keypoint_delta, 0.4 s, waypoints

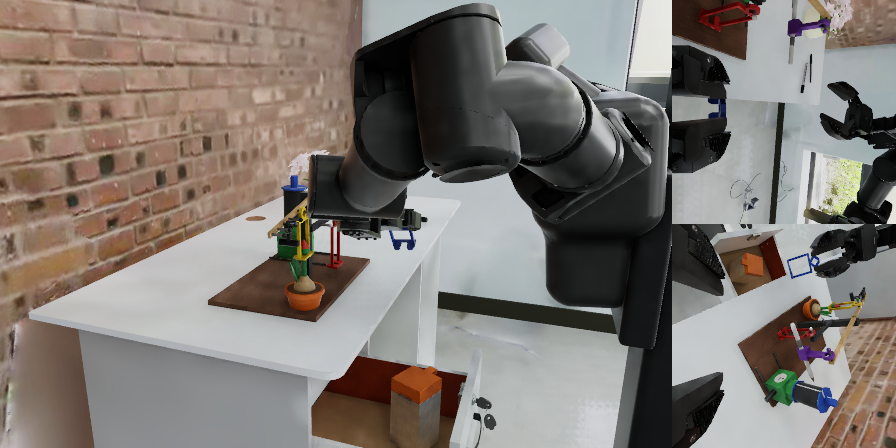R 186 232 1252, -61 61 -50, -64 0 77, 82. L 113 267 968, 35 38 86, 94 -9 -34, 22. Camera 423, 0 27 96, 100 0 0

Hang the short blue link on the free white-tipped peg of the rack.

L493464552405493534444495503
